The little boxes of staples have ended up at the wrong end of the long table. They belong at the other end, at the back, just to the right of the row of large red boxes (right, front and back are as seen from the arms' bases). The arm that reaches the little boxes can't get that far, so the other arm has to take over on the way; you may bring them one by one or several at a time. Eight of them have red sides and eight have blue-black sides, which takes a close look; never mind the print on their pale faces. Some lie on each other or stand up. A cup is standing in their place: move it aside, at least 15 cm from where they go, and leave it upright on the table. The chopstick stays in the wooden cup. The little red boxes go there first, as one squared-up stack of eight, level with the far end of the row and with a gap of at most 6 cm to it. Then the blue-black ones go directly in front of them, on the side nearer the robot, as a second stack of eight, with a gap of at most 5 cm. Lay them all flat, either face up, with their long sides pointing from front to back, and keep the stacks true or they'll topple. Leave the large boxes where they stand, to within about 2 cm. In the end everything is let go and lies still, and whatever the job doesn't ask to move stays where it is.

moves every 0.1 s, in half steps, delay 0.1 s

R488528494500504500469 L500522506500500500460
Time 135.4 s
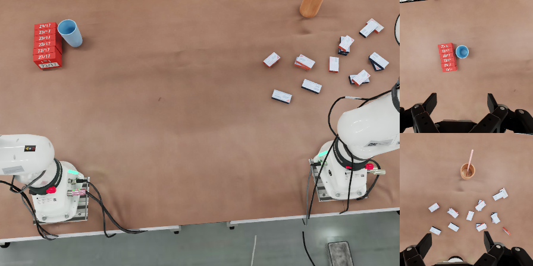C570 R618678466505600495598496518089e625627354 L368675444497600500600503500090e365626327

R478554488500510500469 L500542512500498500460
R472564485502512500471 L498552514500498500460
R466574477502516500489 L498564516500498500462
R465576469504520502500 L498568516500496500477
R467568465504522502500 L496564516502496500485
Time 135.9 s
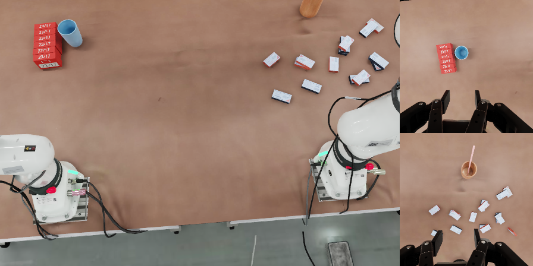C570 R614689466505600494599495513059e624627353 L368682446497600499600503500043e365626328

R465570461504524502500 L496566516
R463572459504526504500 L496568516502496498500
R463568461504524504500 L494564514
R461572461504526504500 L494566514
R461574463504526504500 L494566516502494498500
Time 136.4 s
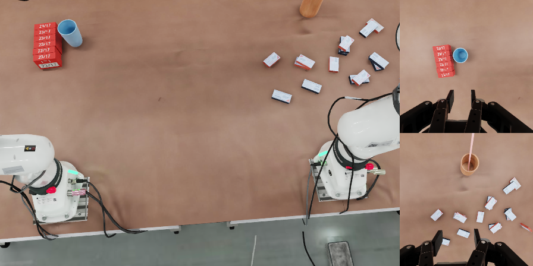C570 R609703463506600494600494501059e624626350 L368693449497600500600503501034e365627330

R461568465504526504500 L496562514502494498500
R461570463504526504500 L496564516502494498500
R459570463504526506500 L496566516
R463566465504526506500 L496564516
R463568465504526504500 L496566516500494498500
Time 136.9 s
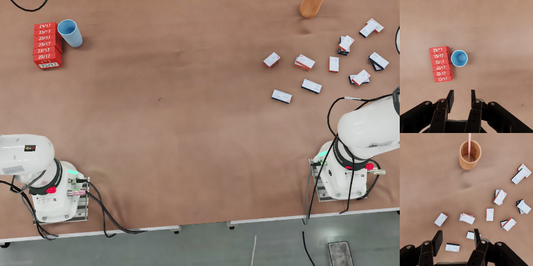C570 R602720459505600495599494484059e623626348 L368707453498600500600502503034e364628334

R461570467506526504500 L496568516500494498500
R461566469506526504500 L496562516
R461568469504526504500 L496564518
R461572469504526506500 L494566518
R463568473502526506500 L494562518502494498500
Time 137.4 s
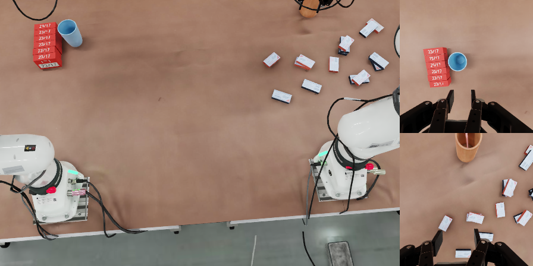C570 R596734454504600497595495470059e622626348 L368719456499600499600501504034e364630339

R461574475502526504500 L494564518502494498500
R460578477502528504500 L494566518502494500500
R460576481502526504500 L494562516
R460580481502526504500 L494564518502494500500
R460582481502526504500 L492566518
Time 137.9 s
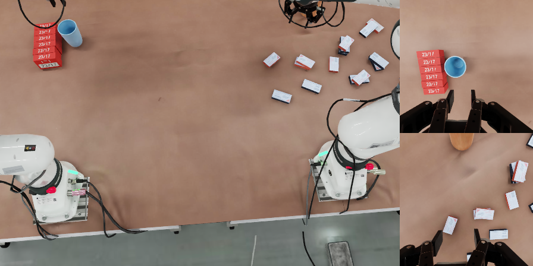C570 R589749450503600498589497455059e620627351 L368732460499600499600501506034e364632344

R462578481502526504500 L492562518
R462580481502526504500 L492564518500496500500
R462580481502526502500 L492566518
R464576483502524502500 L492562518502496500500
R464578483502524502500 L490564520
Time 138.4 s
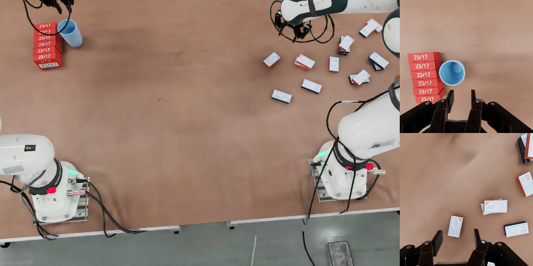C570 R583763447501600499582498443059e618629356 L368743462500600499600500507034e364635350

R466576485502524500500 L490562518502494500500
R472572487502522500500 L490556516
R480554490502516498500 L492542512
R486546494502512498500 L492534510
R492536498502510498500 L494528508
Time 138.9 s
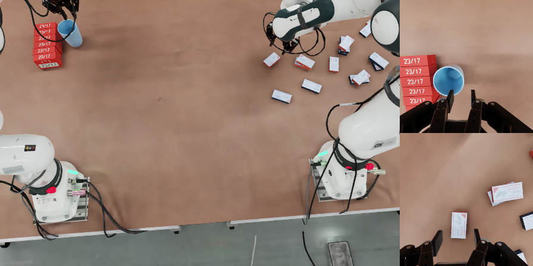C570 R576777443499600498574499432059e615632364 L368755465501600499600499509034e363639356

R494532500504508498500 L492526506
R496528500504508498500 L492524506
R498524500504506498500 L492522504
R500522500502506498500 L492518504
R500520500 L492516502
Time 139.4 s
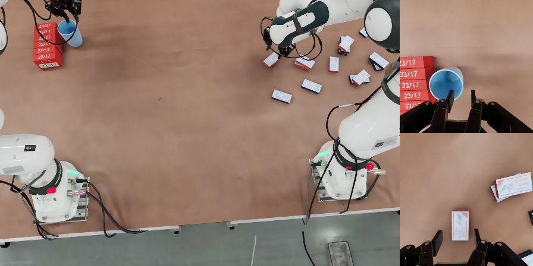C570 R574784442499600499570500429059e613635369 L368761466501600499600499509034e363641359

R502520500 L492516502
R500518502504504498500 L492516502
R502514504 L492512502
R504508504 L492508500
R506504504 L490504500
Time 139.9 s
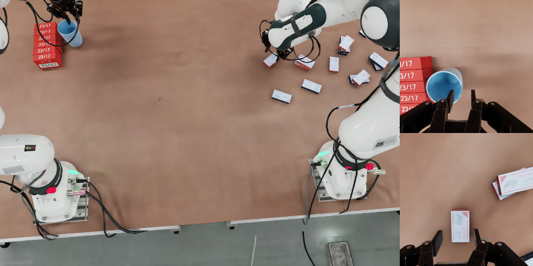C570 R573787441499600499569500427059e612636371 L368763466501600499600499509034e363642360

R506500504 L490500500
R506500504 L490500500
R506500504 L492500500
R506500502 L494500498
R504500500 L496500498
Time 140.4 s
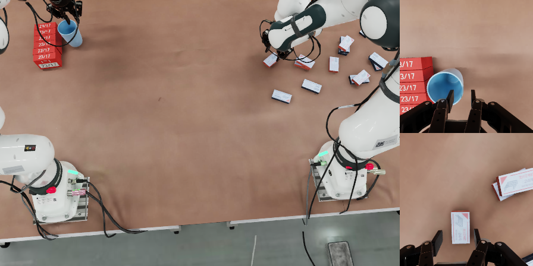C570 R573787442500600500568500427059e612636371 L367764467501600500599499510034e363642360

L498500496
hold
hold
L498496498
L498496498
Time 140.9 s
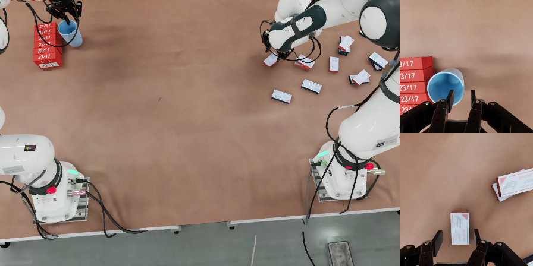C570 R574787442500600500568500427059e612636371 L367764466501600500599499510034e363642360

L500496498
L500496498
L500496498
L500496498
hold
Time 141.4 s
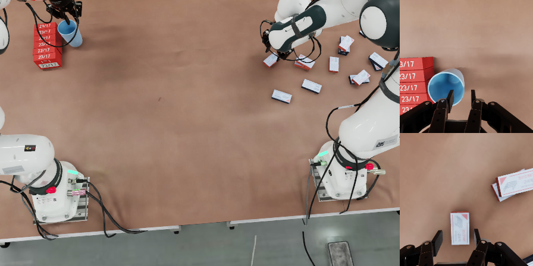C570 R574787442500600500568500427059e612636371 L367764467500600500599500510034e363642360

hold
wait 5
R502510498 L500512500
R502520498500502500500 L500524500
R502530498 L500536502
R500540498 L500546506
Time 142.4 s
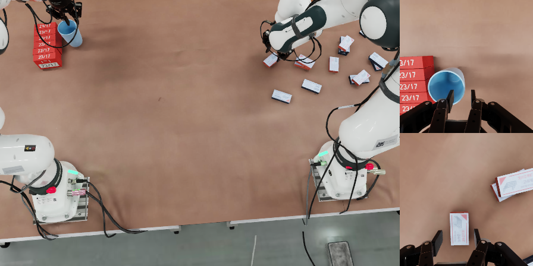C570 R574788441500600500568500427059e612636371 L367764465500600500599500510034e363642360

R498542500 L500550508
R496544502 L500552510
R494536504 L500546512
R494530506 L502540512
R494522508 L502532514
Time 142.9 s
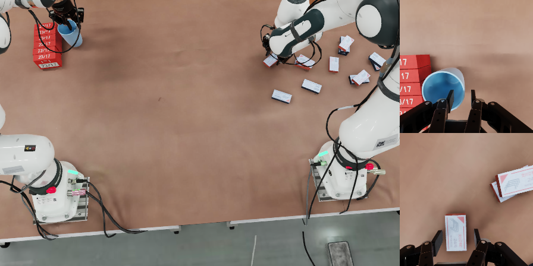C570 R575792440500600501568500426059e611638373 L367771465500600500599500510034e363644362

R494516508 L500524514
R494514510 L500518512
R494512510 L500514512
R494512510 L500512512
R494510510 L500512512
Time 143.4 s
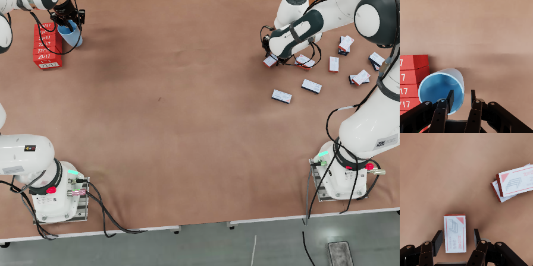C570 R575794440500600500568500426059e611639374 L367773465500600500599500510034e363645363

R496508508 L500512512
R496504506 L500512512
L500510510
L500506510
R502496498 L500500510
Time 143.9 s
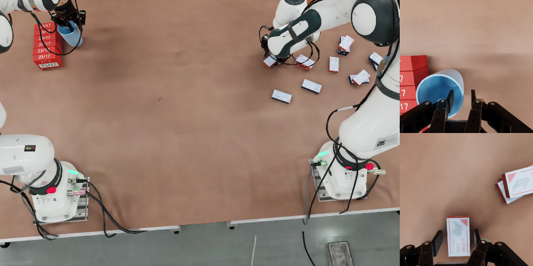C570 R574795442500600500567500426058e610640376 L367775465500600500599500510034e363645364

R502496496500500500460 L500496508500500500466
R502496496500500500460 L500496506500500500466
R502496496500500500460 L500498500498500500466
R502496496500500500462 L500500496498500500483
R502496496500500500465 L500502494498500500494
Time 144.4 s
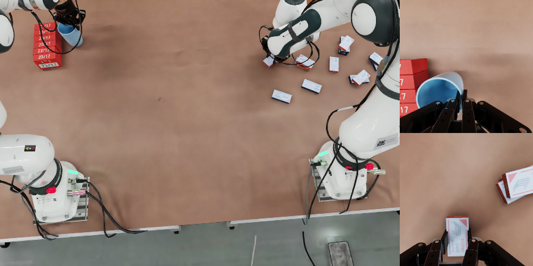C570 R574795442500600500567500426035e610640376 L367774467500600501599500510007e363646364

R502496496500500500465 L502504492498500500494
R502496496500500500465 L502504492498500500494
R502496496 L502504492
R502496496 L502504492
R502496496 L502504494
R502496496 L502504494
R500480496 L504478492
R498462496 L506454490
R478442496498494500490 L506452488
R460428495498486498490 L508454490
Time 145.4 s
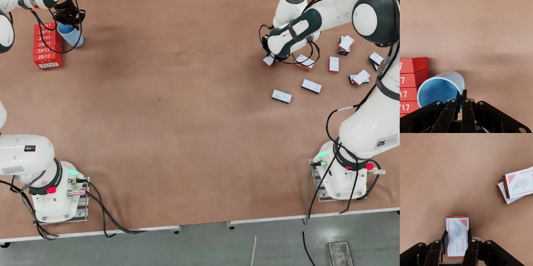C570 R573793442500600501568501426035e610639375 L367773466500600499599501510006e363646364

R458440493498486500490 L504460496
R444442497498480500490 L520466476
R436444503498476500490 L535470455
R438452507496476500490 L541472445
R432454509496474502490 L553472431
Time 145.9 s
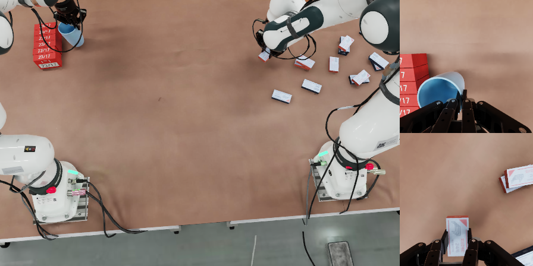C570 R565782441501600501574500432035e610635368 L370771464499600498599501510006e364644362

R430454511496474502490 L556472425506500498495
R434460511496474502490 L553472427508500498495
R430464509496476502490 L554474423508500498495
R424468510496474502490 L556474421508500498495
R428474509496476500490 L551474427508500498495
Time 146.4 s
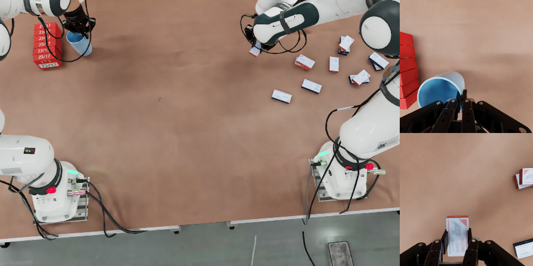C570 R554774441501600501582500443035e609634366 L381770452499600497599501510006e367639355

R424484510496476500490 L552474425508500498495
R420494512496476500490 L554476423508500498495
R424504516496476500490 L551476427508500498495
R418518518496474502490 L554476425508500498495
R414528520496474502490 L554476425508500498495
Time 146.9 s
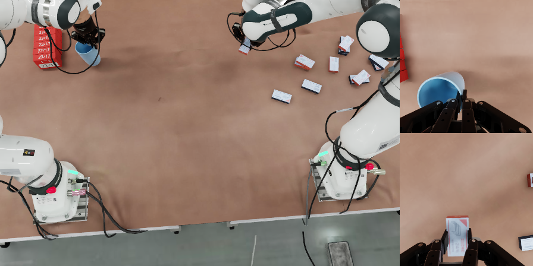C570 R542769441501600502588500453035e606635366 L391770439499600496599501510006e370634347

R418530518494476500490 L551476431508500498495
R416534518494476500490 L553476427508500498495
R412534518494474500490 L554476425508500498495
R418534520496476500490 L551476431508500496495
R416536518494476500490 L553476429508500496495
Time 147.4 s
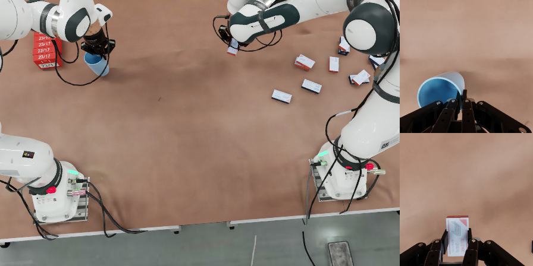C570 R530772442501600502594500465035e601640371 L402770426498600496600502510006e372631340

R414538518494474502490 L555478427508498496495
R418536518494476502490 L551478431508498496495
R414538518496476502490 L555478427508498496495
R414540516496474500490 L556478425508498494495
R418540514496476500490 L553478431508498494495
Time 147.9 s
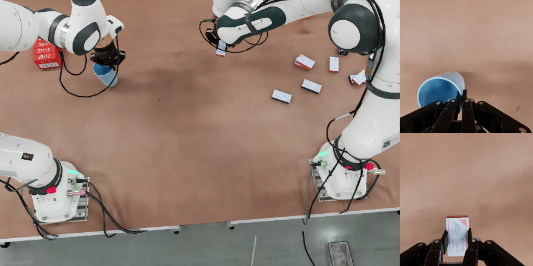C570 R518776443500600502597500477035e595646376 L413770414497600496600503509006e374628334

R414540514494476500490 L555478429508498494495
R412542516494474500490 L557478427508496494495
R418540518494476500490 L553478431506496492495
R416542518494476502490 L555478429506498492495
R412544516494476502490 L555480429506498494495
